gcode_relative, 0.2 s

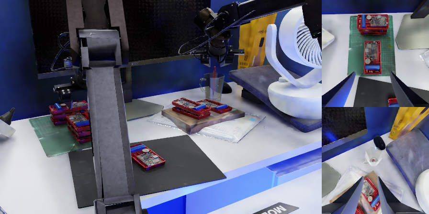R 527 -289 170, 59 -43 -68, -58 -81 1, 34. L 527 175 117, 52 -1 -86, -3 -100 0, 80. Camera -327 438 427, 81 -48 -35, -51 -86 -1

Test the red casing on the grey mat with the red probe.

T1 G91 G1 X11.9 Y-15.5 Z-9.7 A-0.2 B-0.3 C-1.1 S32.4
